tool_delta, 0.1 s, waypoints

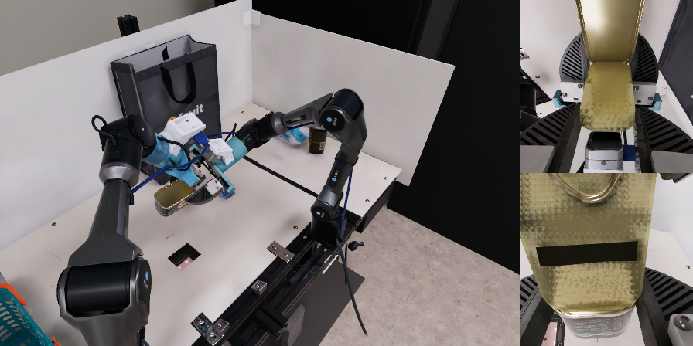R -194 612 627, -74 34 -58, -67 -32 67, 53. L -162 526 617, 26 78 57, -67 -28 69, 47. Camera 804, 0 66 75, 100 0 0

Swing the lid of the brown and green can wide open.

R504500500500502499459 L468498507499494502493
